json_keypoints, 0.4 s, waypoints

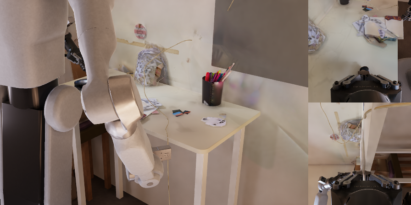R 227 -215 5, 81 59 1, 1 0 -100, 6. L 448 100 85, -3 -64 -77, -100 4 0, 0. Camera -837 -779 596, 84 38 -39, 41 -91 0
{"right": {"points": [130.1, -285.9, 4.0, 226.8, -214.9, 17.8, 226.9, -214.9, -8.1]}, "left": {"points": [451.1, 177.5, 176.9, 438.0, 100.7, 85.0, 458.0, 100.0, 85.0]}}

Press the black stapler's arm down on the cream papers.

{"right": {"points": [129.4, -286.5, 2.9, 226.0, -215.5, 31.5, 226.2, -215.4, -24.9]}, "left": {"points": [450.8, 177.5, 176.7, 437.8, 100.6, 84.9, 457.8, 99.9, 84.9]}}
